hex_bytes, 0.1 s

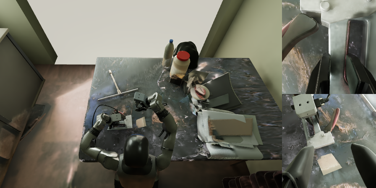R -5 850 486, -67 74 10, 16 1 99, 49. L -135 1038 455, 55 82 15, 13 10 -99, 17. Camera 1080, 2 82 57, 100 -3 0

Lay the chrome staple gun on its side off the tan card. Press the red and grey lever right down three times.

8008008008008008006537CD7FC80F7BF7EA7B7F76
